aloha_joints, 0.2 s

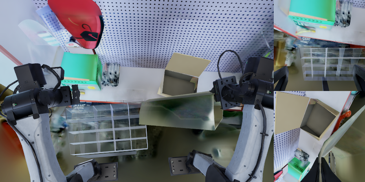R joints -23 75 97 -89 -17 60, 247 -282 716, 46 12 -88, -87 -15 -47, 4. L joints 13 78 99 -83 6 10, 282 280 718, 47 1 -88, 3 -100 1, 98. Camera 12 15 1300, 41 -1 -91, -8 -100 -2
[0.232, 1.362, 1.723, -1.447, 0.100, 0.179, 1.00, -0.398, 1.308, 1.685, -1.547, -0.288, 1.056, 0.04]

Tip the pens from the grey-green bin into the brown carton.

[0.232, 1.362, 1.723, -1.447, 0.100, 0.179, 1.00, -0.323, 1.387, 1.745, -1.548, -0.477, 1.203, 0.00]
